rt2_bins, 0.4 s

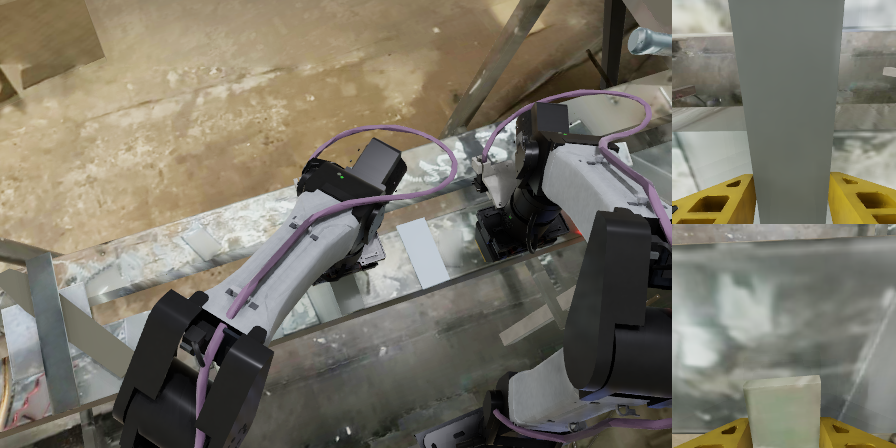R 223 -345 19, -2 1 -100, -5 -100 -1, 31. L 285 -114 18, 8 2 -100, -3 -100 -2, 35. Camera 39 -17 804, 36 -14 -92, -36 -93 0

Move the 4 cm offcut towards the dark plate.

0 128 128 122 128 128 128 255 128 128 123 128 128 128 255
